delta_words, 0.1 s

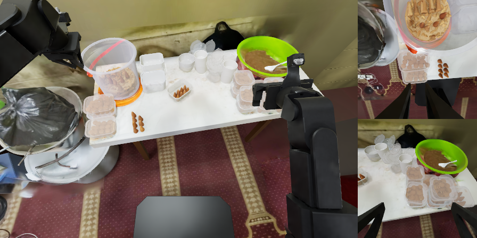R 283 374 330, 6 52 85, 99 -12 1, 99. L -321 348 400, -1 99 16, 100 0 9, 21. Base. Camera 623, 0 87 50, 100 0 0

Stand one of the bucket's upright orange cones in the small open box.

R right 0 L close 1 B510498498
